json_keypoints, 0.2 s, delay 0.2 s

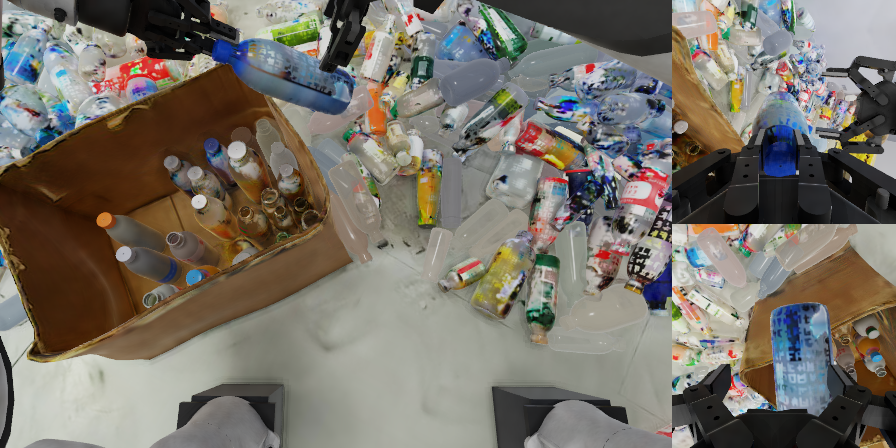R 567 123 504, 2 37 -93, -100 5 0, 85. L 549 267 521, 2 -83 -56, 4 -56 83, 23. Camera 172 104 938, 29 2 -96, 1 -100 -1
{"right": {"points": [565.3, 78.2, 615.5, 619.8, 119.9, 504.0, 515.1, 125.6, 504.2]}, "left": {"points": [545.9, 366.5, 588.7, 549.4, 255.2, 538.9, 547.8, 279.6, 503.1]}}

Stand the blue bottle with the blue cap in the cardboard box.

{"right": {"points": [550.0, -24.8, 638.2, 602.8, 16.8, 525.8, 498.1, 19.5, 526.5]}, "left": {"points": [503.9, 410.2, 643.9, 516.3, 339.3, 547.4, 512.5, 355.8, 536.8]}}
